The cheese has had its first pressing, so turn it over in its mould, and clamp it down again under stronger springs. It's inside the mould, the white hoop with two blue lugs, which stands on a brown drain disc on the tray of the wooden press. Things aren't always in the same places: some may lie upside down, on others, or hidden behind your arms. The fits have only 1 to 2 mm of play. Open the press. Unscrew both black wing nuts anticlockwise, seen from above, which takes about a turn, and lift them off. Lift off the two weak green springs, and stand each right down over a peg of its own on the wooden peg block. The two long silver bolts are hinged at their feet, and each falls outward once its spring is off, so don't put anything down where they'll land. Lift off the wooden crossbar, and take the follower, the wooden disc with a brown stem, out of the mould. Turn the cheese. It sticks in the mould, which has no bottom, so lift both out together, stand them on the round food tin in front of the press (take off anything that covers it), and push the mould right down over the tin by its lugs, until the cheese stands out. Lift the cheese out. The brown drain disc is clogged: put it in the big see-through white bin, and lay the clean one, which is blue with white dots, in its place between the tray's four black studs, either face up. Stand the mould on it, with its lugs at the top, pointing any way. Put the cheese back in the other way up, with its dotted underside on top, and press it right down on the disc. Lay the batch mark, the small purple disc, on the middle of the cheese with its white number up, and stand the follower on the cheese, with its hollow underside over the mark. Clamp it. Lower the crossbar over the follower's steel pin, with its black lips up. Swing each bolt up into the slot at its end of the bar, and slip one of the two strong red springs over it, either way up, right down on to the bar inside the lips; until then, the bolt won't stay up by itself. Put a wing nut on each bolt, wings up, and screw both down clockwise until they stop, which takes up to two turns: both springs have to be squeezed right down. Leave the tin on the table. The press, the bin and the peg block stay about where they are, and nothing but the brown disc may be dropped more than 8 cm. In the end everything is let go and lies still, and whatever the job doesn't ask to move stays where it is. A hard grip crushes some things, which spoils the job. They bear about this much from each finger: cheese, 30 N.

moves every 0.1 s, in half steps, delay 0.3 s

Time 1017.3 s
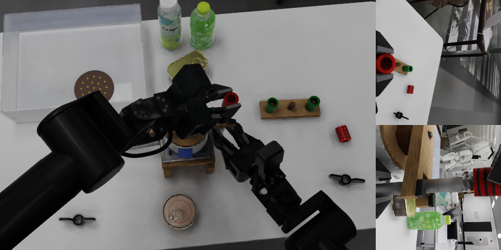C570 R513727335444518581583508555024e586685222 L517692334579547539544501410027e414662251

L506508503
L502508504
L498506502
L496504498
L498504498
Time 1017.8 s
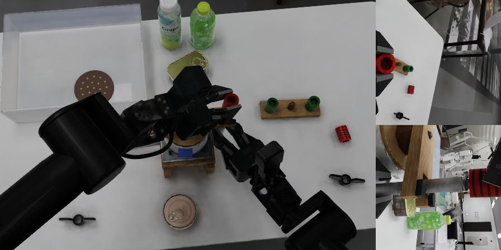C570 R513727335444518581583508555024e586685222 L517693334579547539544501410027e414663251

L498504500
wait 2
L498508502
L496514502
R507498489 L496520502500500498490
R514496479 L494522501
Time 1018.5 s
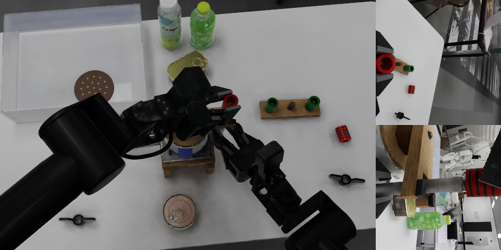C570 R513727335444518581583508555024e587685222 L517694334579547539544501410027e414663250

R521496468 L490526501500500496490
R526494464 L488524499
R527492469 L488528499
R527492475 L492526501498498498490
R516494485 L496522502
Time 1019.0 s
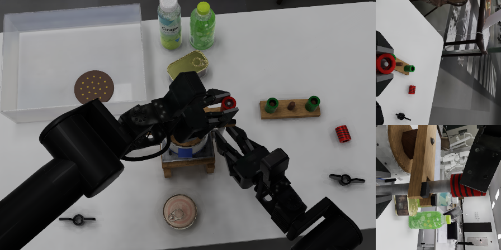C570 R516726329444518581583508556024e591684219 L516698334581544539543501410027e414665249

R508498497 L498524500
R506496503 L500520500
R506498505 L500520500
R506498505 L500512502
R506498505 L498506502
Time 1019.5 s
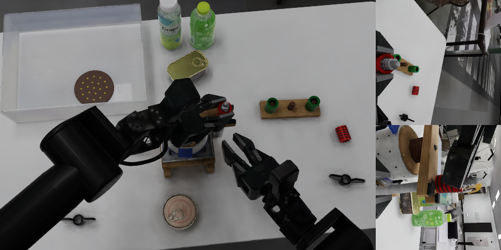C570 R518725325444518581583508556024e595683215 L515703334581544539544500410027e414667247

R504498502 L498504500
R504500502 L498504500
L498504500
L496504502
L498504500
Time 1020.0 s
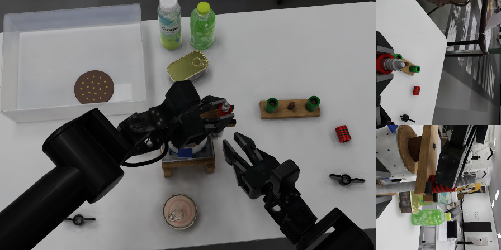C570 R519725325444518581583508555024e595683216 L515705334581543539544500410027e415667247

L498504500
L498504500
L498504500
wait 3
R514502501507490487528 L498502500500500502521
R530506501513480471528 L498502500500500502521
R552512505520470456519 L494482497502500500517
R556514504523464446505 L490464495502502498505
R564514506526462444500 L483452492
R562512506526460444500 L479444492
R563514508526462444500 L480444494
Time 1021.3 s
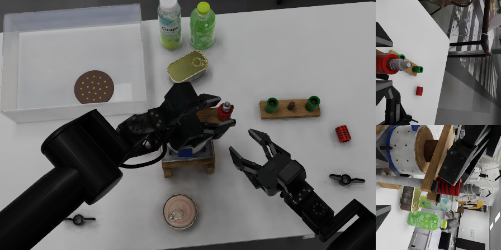C570 R526726325436523573571482568050e601678219 L514705333580545539544500410047e413667247

R563512508526462444500 L482448494
R563512508526462444500 L476464483495492491500
R563512508526462444500 L466474477489484485500
R563512508526462444500 L448506455475468471500
R563510510526462444500 L437524442464456458500
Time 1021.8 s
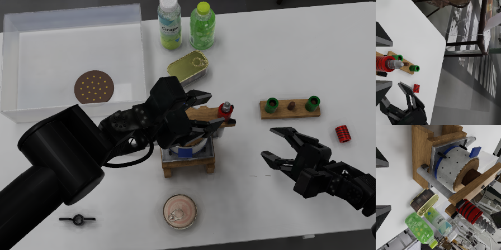C570 R543730326429545554517436575051e610666228 L508693330581543540546498411047e405665242

R563510510526462444500 L429542431460454456500
R563508510526460444500 L429542431460454456500
R563508508525460446500 L429540431460452456500e479534367
R561506510525462446500 L431542431458452456500e489526368
R560508508525462446500 L436546441458452454500
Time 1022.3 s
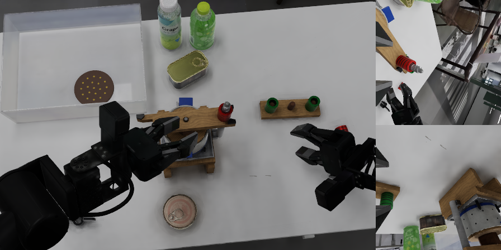C570 R559734327441568543456428554051e613657234 L492697318575531558566456439047e396671221

R554506507525460446500 L438550454458452456500
R556508506525460446500 L447556471458452456500
R554508505525458446500 L451558483460452454500
R554508503525458446500 L457564504460450454500
R552508505525460446500e511492487 L460570516460450456500
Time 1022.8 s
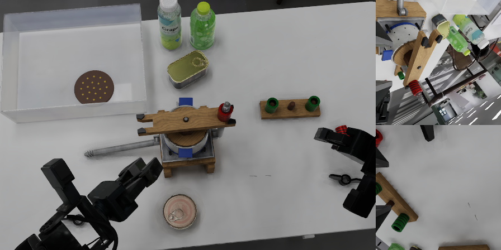C570 R577737330465582545412455515051e616650237 L476709307557530577556418491047e397678195

R542508502520466456500e509498487 L468572535462450456500
R530508499516472465500 L473574548462450454500
R514506499508486483500 L476572556462450454500
R497506494 L474570560464450456500
R492502497 L481550550473462465500
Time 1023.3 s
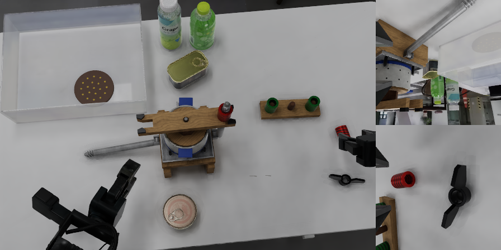C570 R590739331486583553402495482051e618647235 L467726310537540584518408536047e410686187

R494502499 L488532539482472476500
R496502498 L492512523493486487500
R496502498 L499498512498496496500e499500512
R496502498 L497492508
L499490506
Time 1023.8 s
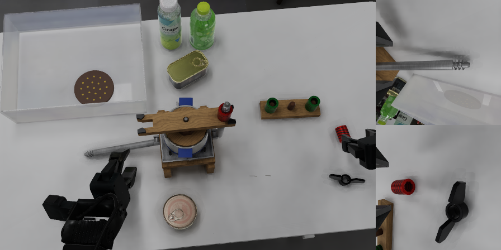C570 R591739331488583554402500478051e619647235 L462742320523553581476422558047e428693193

L499492506
L500494504
L500496504
L500496504
hold
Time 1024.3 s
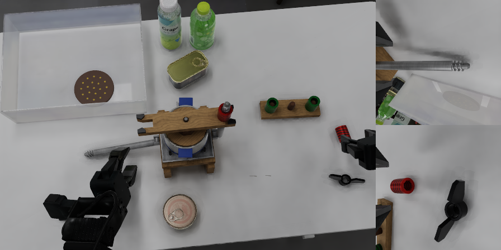C570 R591740331487583554402500478051e619647235 L462742320523553581476422558047e428693194

hold
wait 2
R499512506 L505506511500500498476
R497524510 L508512521500500500476
R497540514 L513516529502500500483
R498548516 L515516532e494498542
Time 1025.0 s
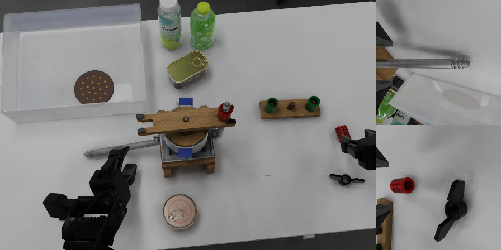C570 R591740331487583554403500478051e618648235 L462742322523553582475422558041e428693196

R499546514 L511518527e488496541
R499538512 L505514527
R499528508 L504514522
R499520506 L508512521
R502510504 L507508511
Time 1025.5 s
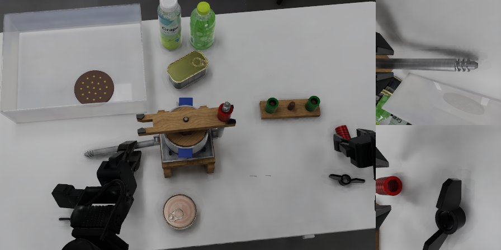C570 R590750335487583554403500477051e613653239 L464746328522552582475422557024e428693203

R502504502 L504502504e489496511
Le487496507
hold
hold
hold
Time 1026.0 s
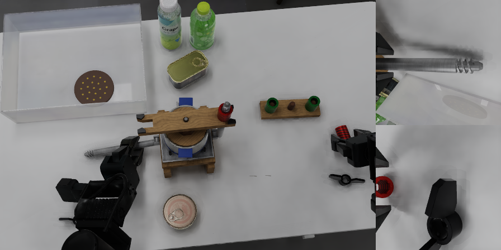C570 R590753335487583554403500478051e611655240 L465748331523552582475422557024e428693206

hold
R500500500500500500462 L496480502512516521500
R500500500500500500462 L494460503524530541500
R500484500500500500472 L498454504531536553500
R500468500500500500486 L504454504534538558500
R486444497496506504486 L512462501534538558500
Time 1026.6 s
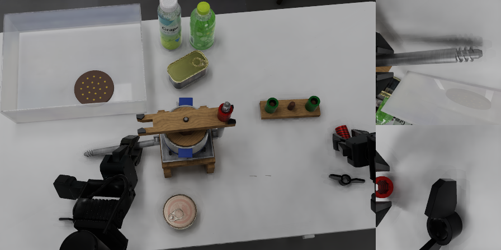C570 R590753335487583554402500478028e611654240 L464744331524549584493415552024e423691207

R473428491493512509486 L514466499534538560500
R438412482484524522490 L518470500534534562500
R417408468475536530490 L520470502534532562500
R403404466473538531490 L522474500534530560500
R407408463473538531490 L522476502536530560500
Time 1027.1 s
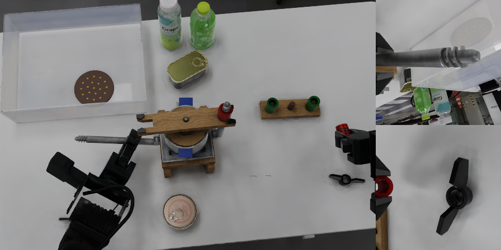C570 R584741331487587548401491489028e614650239 L466735331529537589553417517024e412686210

R409412461473536531490 L522482502533524554500
R410412459471538533490 L522484502529520549500e501496514
R408412459471538533490 L520488502522514538500e505500509
R406412458471538531490 L518494502519510530500
R403418462471538531490 L518496502519510528500
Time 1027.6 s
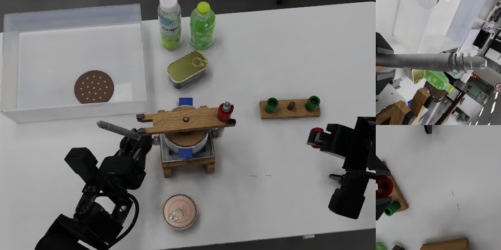C570 R562720322476592532410467527028e616649238 L471729331533526591585451483024e408683215

R399422466473538531490e486530495 L518496500519510528500
R392432477473538533490e469544507 L518496502517510528500
R385438487470538535490 L518496502518510526500
R383452502471538533490 L512498501511506513500
R376458514471538533490 L506500501
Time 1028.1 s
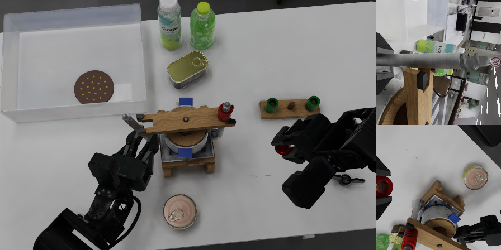C570 R535698313456588518443457570028e612654238 L475728331536519591593485467024e409683218

R371468527471538533490
R370472535470538535490
R371478541470540535490
R373480544471540533490
R377480542471538531490
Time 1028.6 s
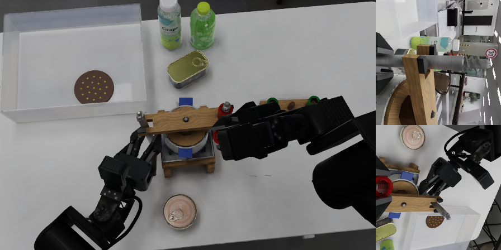C570 R504690318437577514484470594028e593666246 L477727332537517591593492464024e410683219

R384480539473536531490
R417484528480526524490
R448492517486516515490
R481496512493508507490e485494507
R494496503e503494506
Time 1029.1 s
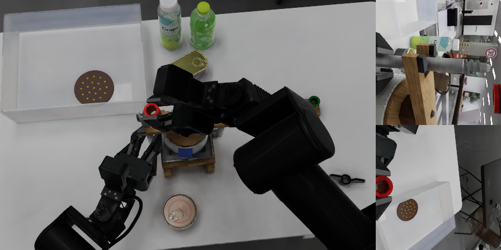C570 R477686327425564519518492598028e567672253 L477727332537517591593492464024e410683219

R507498507
hold
hold
hold
hold
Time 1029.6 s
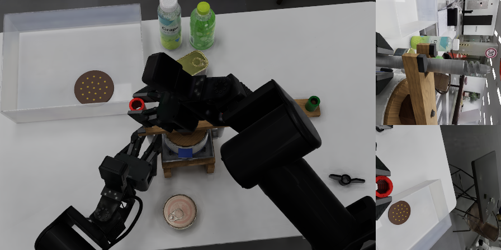C570 R472686329423561520524498597028e562672254 L477727332537517591593492464024e410683219

hold
hold
R502506500500500504490
R506512501499500508490
R510520501499502506490
R508520503
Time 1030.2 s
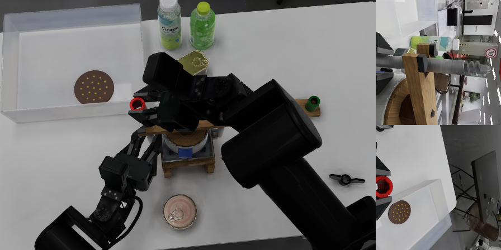C570 R472685328422560520523498597028e562673253 L477727332537517591593492464024e410683219

R502518500e520496502
R502516502e523492506
R508512503
R504506500
R500504498
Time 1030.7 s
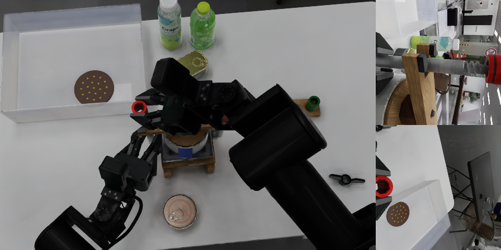C570 R473689329420557520524499597028e564674252 L477727332537517591593492464024e410683219

R499506494
R495506493e514494505
R492508495e513490507
R498508500
R500510504
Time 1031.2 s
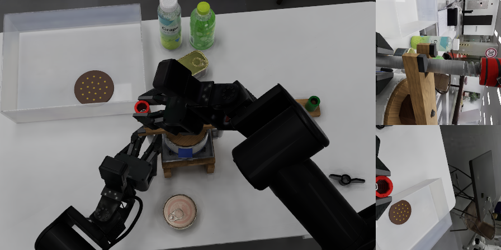C570 R473690329420557521524498597028e567673252 L477727332537517591593492464024e410683219

R504510502
R506506499
R503504494
R501506492e516494502
R495504493e514492505
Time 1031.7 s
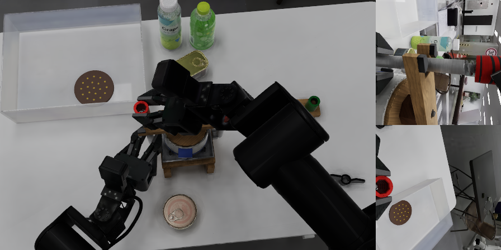C570 R473691329421558521524498597028e568672253 L477727332537517591593492464024e410683219

R494506495
R492506499
R496506502
R498504500
R500504496
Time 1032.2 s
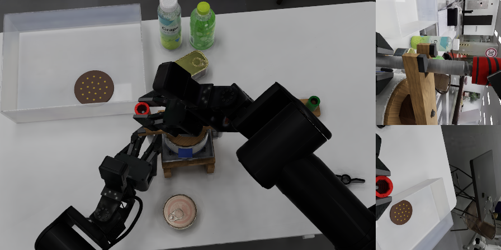C570 R474692329421558521524498597028e570671254 L477727332537517591593492464024e410683219

R499504494e510496501
R498504496e510494503
hold
hold
hold
